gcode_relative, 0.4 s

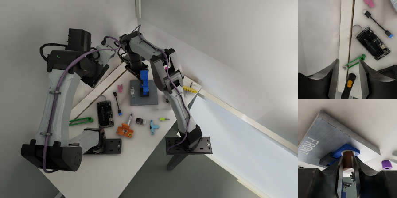R 338 6 45, -8 -6 -99, 69 -73 -1, 20. L 216 204 244, 50 -5 -86, -56 -78 -28, 36. Camera -192 -8 837, 47 -2 -88, -2 -100 1

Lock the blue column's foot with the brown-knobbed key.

T1 G91 G1 X1.5 Y-2.2 Z1.0 A0.2 B0.4 C-14.4 S5.2
T2 G91 G1 X0.0 Y0.0 Z0.0 A0.0 B0.0 C0.0 S35.0
